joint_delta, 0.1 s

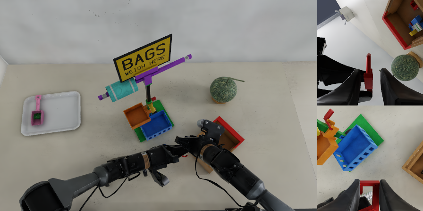R joints 43 65 -49 -12 41 67, 250 -122 230, 53 28 -80, -18 -88 -44, 23. L joints -52 93 -42 33 -35 99, 224 -95 213, 31 -91 -28, 40 40 -82, 24. Camera -2 -7 1046, 43 -1 -90, -2 -100 0

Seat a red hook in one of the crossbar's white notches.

R500500500500500500477 L500500500500500500496
